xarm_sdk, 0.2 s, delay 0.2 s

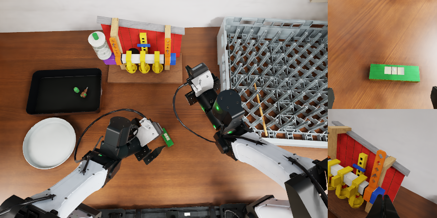R 415 -60 222, 91 42 -5, 42 -87 24, 3. L 258 52 59, 41 -65 -65, -85 -53 -1, 94. Camera 70 27 792, 36 -1 -93, -4 -100 0
right.set_servo_cartesian([414.8, -60.2, 222.1, 102.5, -75.5, 102.7])
right.set_gripper_position(23)
left.set_servo_cartesian([258.2, 52.2, 59.2, -179.2, -49.8, -58.9])
left.set_gripper_position(843)

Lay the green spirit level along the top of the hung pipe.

right.set_servo_cartesian([414.8, -60.2, 222.1, 102.6, -75.5, 102.7])
right.set_gripper_position(21)
left.set_servo_cartesian([247.9, 45.0, 54.6, -179.7, -50.2, -62.0])
left.set_gripper_position(846)
